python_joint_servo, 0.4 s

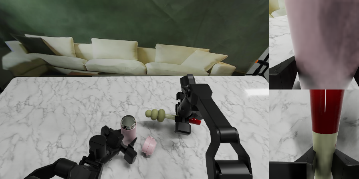R joints 0 130 114 -63 -3 100, 489 -214 73, 20 5 -98, -97 18 -19, 13. L joints -19 119 38 64 22 6, 420 11 46, 72 -64 -26, -66 -75 -1, 61. Camera 83 -12 707, 68 0 -73, 0 -100 0
right.servo_j([-0.001, 2.263, 1.997, -1.103, -0.052, 1.752])
right.gripper.move(0.013)
left.servo_j([-0.327, 2.073, 0.670, 1.121, 0.384, 0.113])
left.gripper.move(0.061)

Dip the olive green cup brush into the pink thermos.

right.servo_j([-0.045, 2.368, 2.034, -1.178, -0.067, 1.994])
right.gripper.move(0.000)
left.gripper.move(0.046)
